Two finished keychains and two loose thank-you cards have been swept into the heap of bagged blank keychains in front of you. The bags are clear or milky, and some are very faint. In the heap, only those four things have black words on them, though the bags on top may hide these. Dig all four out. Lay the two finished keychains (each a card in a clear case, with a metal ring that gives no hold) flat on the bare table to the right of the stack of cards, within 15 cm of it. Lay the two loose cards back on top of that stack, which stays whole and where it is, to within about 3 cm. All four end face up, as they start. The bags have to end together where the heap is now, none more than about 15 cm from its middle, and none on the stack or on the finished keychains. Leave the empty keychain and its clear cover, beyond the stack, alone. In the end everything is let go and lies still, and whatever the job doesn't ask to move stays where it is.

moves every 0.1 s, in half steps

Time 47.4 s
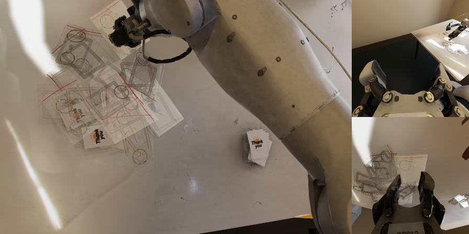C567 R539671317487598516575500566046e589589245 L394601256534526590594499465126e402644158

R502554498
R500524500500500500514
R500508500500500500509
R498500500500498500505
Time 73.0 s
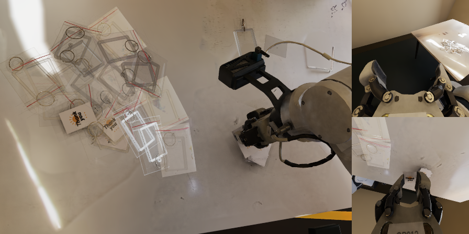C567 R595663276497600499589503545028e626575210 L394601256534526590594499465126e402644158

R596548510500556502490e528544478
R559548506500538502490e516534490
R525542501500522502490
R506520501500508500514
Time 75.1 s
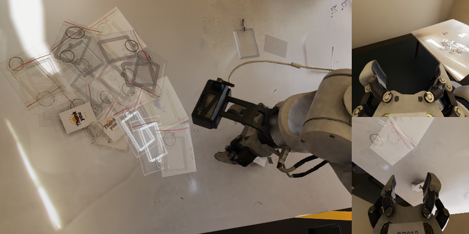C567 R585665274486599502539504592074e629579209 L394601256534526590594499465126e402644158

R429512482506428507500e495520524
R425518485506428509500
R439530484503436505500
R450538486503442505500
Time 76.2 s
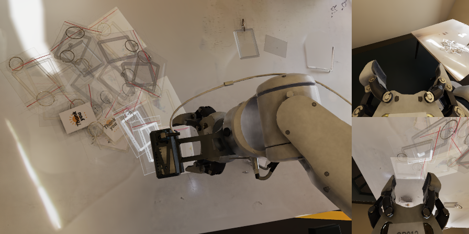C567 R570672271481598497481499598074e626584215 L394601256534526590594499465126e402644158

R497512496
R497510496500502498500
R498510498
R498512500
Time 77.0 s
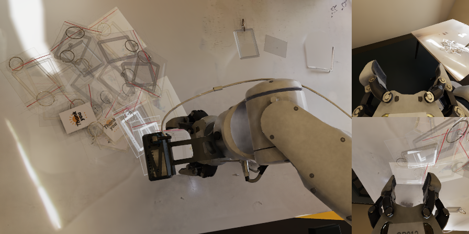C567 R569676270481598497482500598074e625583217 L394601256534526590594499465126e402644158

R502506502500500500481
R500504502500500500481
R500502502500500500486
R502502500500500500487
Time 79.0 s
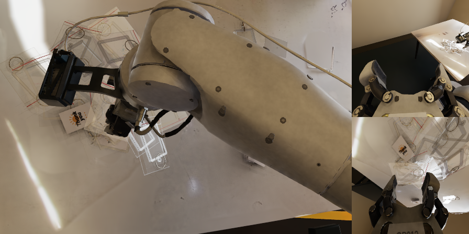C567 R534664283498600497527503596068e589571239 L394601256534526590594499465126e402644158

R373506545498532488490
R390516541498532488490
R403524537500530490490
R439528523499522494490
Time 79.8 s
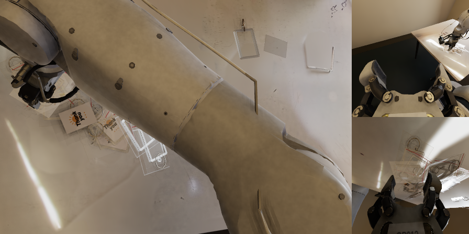C567 R511670291508600494551501586077e561581246 L394601256534526590594499465126e402644158

hold
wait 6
R519480492500514510500
R538462486500526520500
R583462475500536529483
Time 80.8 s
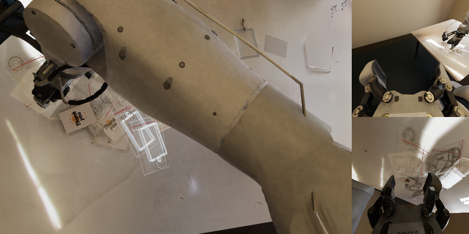C567 R516666290495600495562507578074e574577244 L394601256534526590594499465126e402644158

R609474457500544537483
R626490449498546537490
R623500446498544537500
R619510442496546538500e677564381
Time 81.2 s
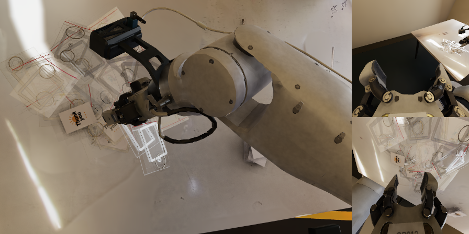C567 R538663282470595500578525557061e608576232 L394601256534526590594499465126e402644158

R615516443496548540500e659592360
R576526455497542535500
R546534466498534529500
R518522480499516515500
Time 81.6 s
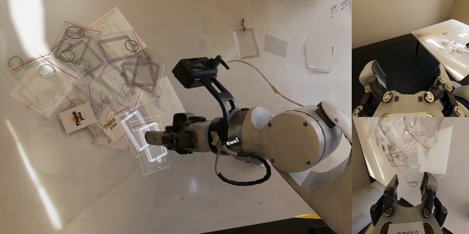C567 R556668274448585512583546531061e632592208 L394601256534526590594499465126e402644158

R506510489
R497500496
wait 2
R496504499499502494500
R493508497500504490500
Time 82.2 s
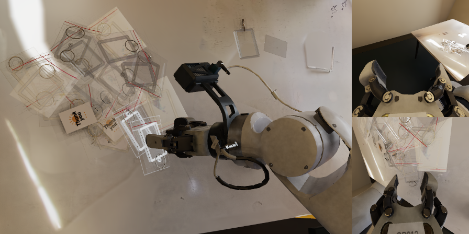C567 R556670273450586512585545529061e633593207 L394601256534526590594499465126e402644158

R489510496501500494500
R491512496
R495510497
R495512497
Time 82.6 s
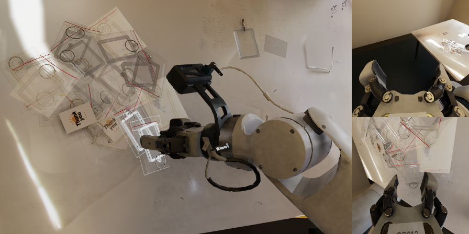C567 R554671273451586513585543529061e632592208 L394601256534526590594499465126e402644158

R493512497
R495510497
R499506496498500500474
R500504498498500500474
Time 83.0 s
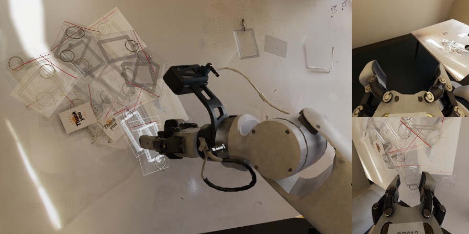C567 R553672273451586513585544529048e632592209 L394601256534526590594499465126e402644158

R500504498498500500484
R502504498500500498490
R501506496500500498495
R501506496
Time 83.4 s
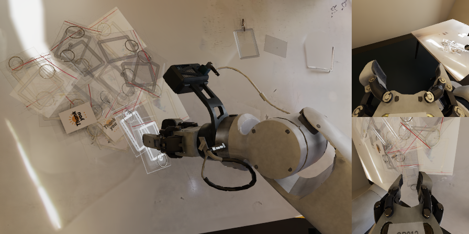C567 R553672273451586513585543529036e632592209 L394601256534526590594499465126e402644158

R501506496
R500500500
hold
hold
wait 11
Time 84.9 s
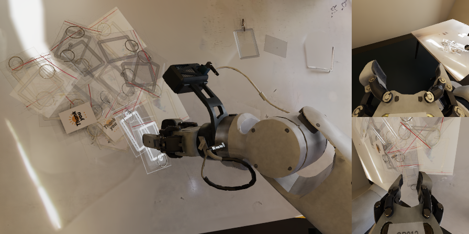C567 R553672273452587513585543529036e631592209 L394601256534526590594499465126e402644158

R500488500506484499524
R502478500512468498524
R503482504516452497536
R503490505519440494524
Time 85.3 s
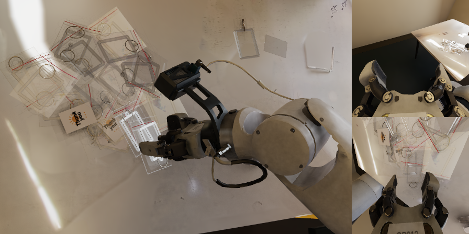C567 R554670272451587506574538556073e630591211 L394601256534526590594499465126e402644158

R505494505521438494514
R505496503519438494500e488504521
R506498501519438494500e488508521
R502496502519436494500
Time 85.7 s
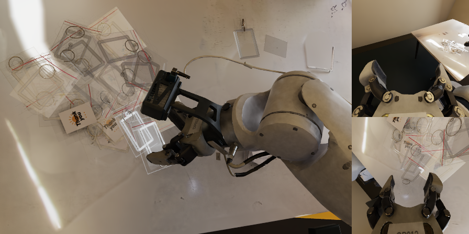C567 R556669272456590496540524589081e628590215 L394601256534526590594499465126e402644158

R504498501519436494500
R505498503519438494500
R504500499517438494500
R500500500517436494500e491520516
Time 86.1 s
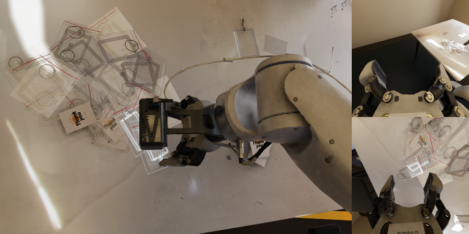C567 R558670273465593489494509599081e624587220 L394601256534526590594499465126e402644158

R498504498517440494500e457422527
R493506497516444497500
R515502495511462492500e443388518
R525498493505478493500e468434505
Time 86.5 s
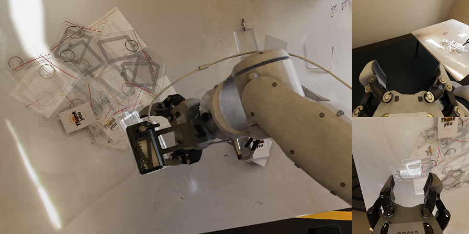C567 R557671273469594488466500594081e616576224 L394601256534526590594499465126e402644158

R518498496499496496500
R504498497
hold
hold
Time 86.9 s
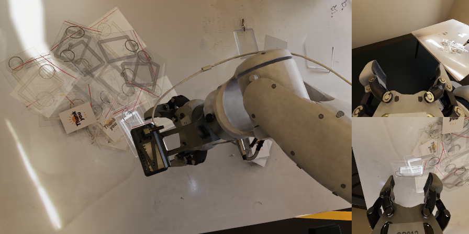C567 R558671273470595488465501594081e615574224 L394601256534526590594499465126e402644158

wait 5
R498504498502500500500
R495510497504498501500
R495512495
R492514493e483482506
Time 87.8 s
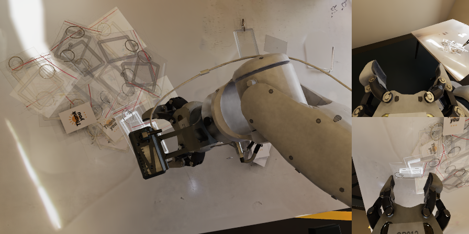C567 R557672273469595489464499593081e615574224 L394601256534526590594499465126e402644158

R493512495e475474509
R501512496
R498512498
R495510497
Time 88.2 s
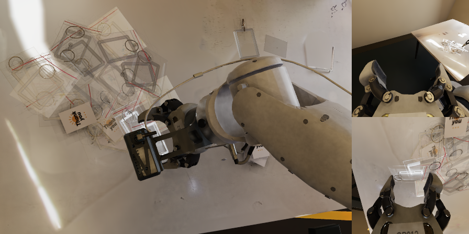C567 R556674272470595489464499593081e612571226 L394601256534526590594499465126e402644158

R497506496500500500474e485484505
R500504498500500500474e486484503
R504502499502500498484
R502502500500500500486
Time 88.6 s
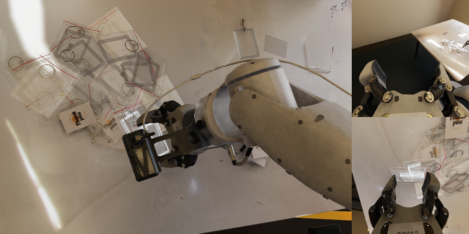C567 R556674272469595490465499593070e611569226 L394601256534526590594499465126e402644158

R502502498500500500486
R500502498500500500486
hold
hold
hold
R500500500
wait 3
R505486505499510494490
R508470511498520488490
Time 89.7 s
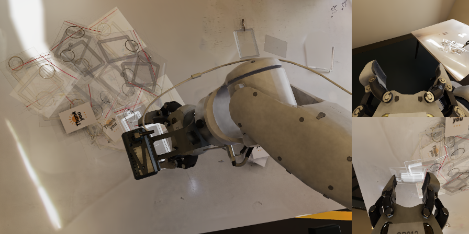C567 R556673272471595489470502595070e608566226 L394601256534526590594499465126e402644158

R514468528500536480490
R520476537498550472490
R527486543497554466490
R526492548497552466490
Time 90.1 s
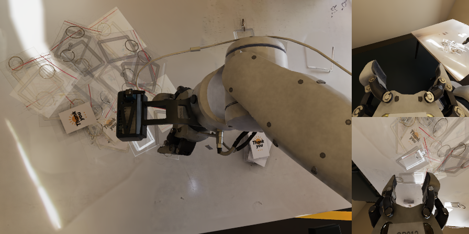C567 R559669278487599493507508599070e593557229 L394601256534526590594499465126e402644158

R526496546497552466490
R524502546497554468490
R524510544497552468490e444526534
R521514541495552468490e457542540
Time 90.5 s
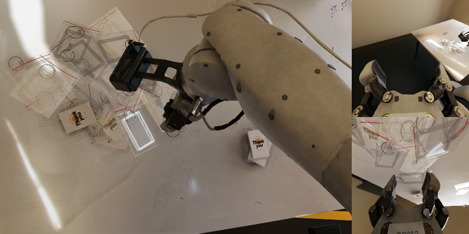C567 R564669286509599491548504588070e578558235 L394601256534526590594499465126e402644158

R506522527495542478490
R502528520499530484490
R502520510498514490514
R501506504500502498509
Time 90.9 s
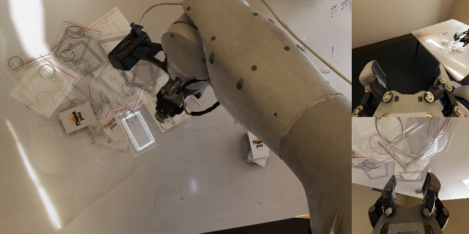C567 R565673289517598487563500578075e572564240 L394601256534526590594499465126e402644158

R498500502500500500505
hold
hold
hold
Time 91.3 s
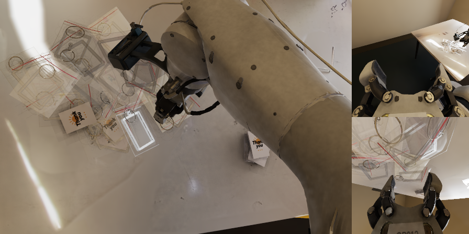C567 R565673289517598487563500578078e572564240 L394601256534526590594499465126e402644158

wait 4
R495482497502518500500
R493466495504536499500
R489468494508554498500
R483478489510566498500
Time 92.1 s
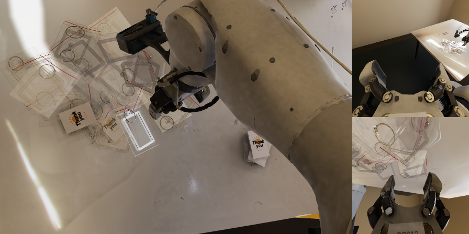C567 R561669288513598486584497553078e573561238 L394601256534526590594499465126e402644158

R480486484507568496500
R480488484507568496500e529492492
R478492484508566498500e535494491
R472494481508566500500
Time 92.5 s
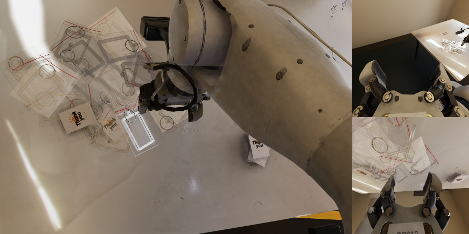C567 R556667284507599486600493504078e577559236 L394601256534526590594499465126e402644158

R474494481508568498500
R476494481508568498500
R477496480508568498500e532496489
R477498480506566499500e530496490
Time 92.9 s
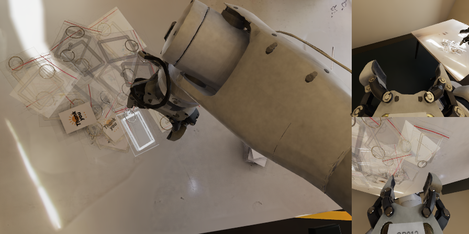C567 R551667282503599489591493458078e581557234 L394601256534526590594499465126e402644158

R477500478506566499500
R478500482507566496500
R484504481505564495500
R489508486507562494500e426458479
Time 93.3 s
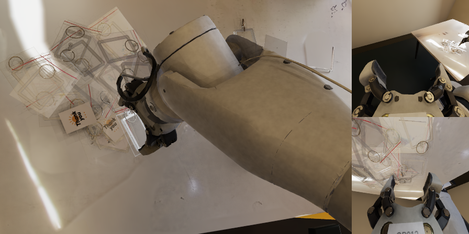C567 R544667278497600494554496416078e580554231 L394601256534526590594499465126e402644158

R502504491505534495500e446472485
R516500499503506493500
R508498500
hold
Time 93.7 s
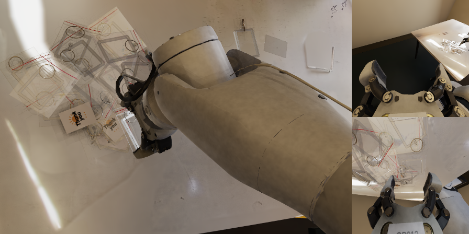C567 R544668278499600496547497412078e574551230 L394601256534526590594499465126e402644158

hold
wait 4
R498506500502500502500
R496510499507500503500
R495512497509500502500
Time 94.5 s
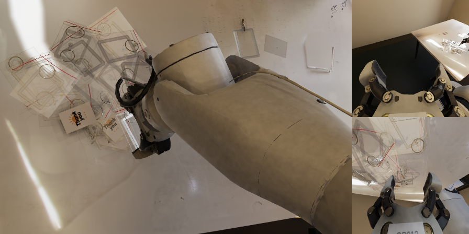C567 R544669278498600499547500412078e574550229 L394601256534526590594499465126e402644158

R497508496
R497508495
R495510497
R497510496
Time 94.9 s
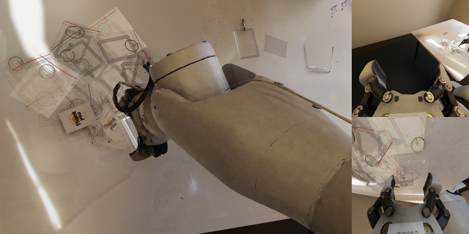C567 R544670278498600501547502412078e574550229 L394601256534526590594499465126e402644158

R495510497
R495512495
R495510495
R497506496498500502477
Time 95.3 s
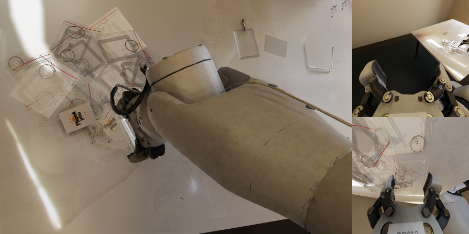C567 R543672277498600501547501412074e573551230 L394601256534526590594499465126e402644158

R498502498500500502477
R498502500500500500486e492498500
R498502498500500500487e490498500
R498500500500500500487
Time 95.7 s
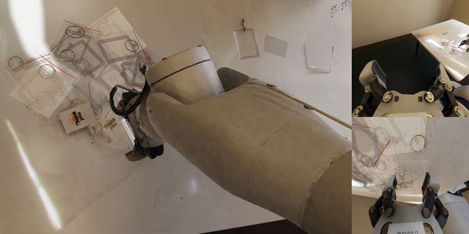C567 R543672277498600501547502412069e572551230 L394601256534526590594499465126e402644158

hold
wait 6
R509484496503496495490
R519468494506490491490
R539470508517476476490
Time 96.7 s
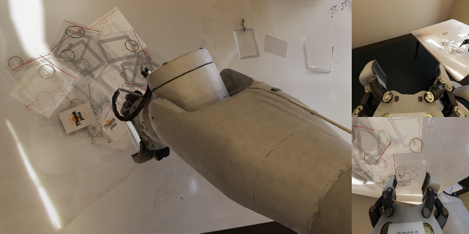C567 R546669277504600505552502415069e571548227 L394601256534526590594499465126e402644158

R553478520527466464490
R553498520531464461490
R551514520528464459490
R534528507517474472490
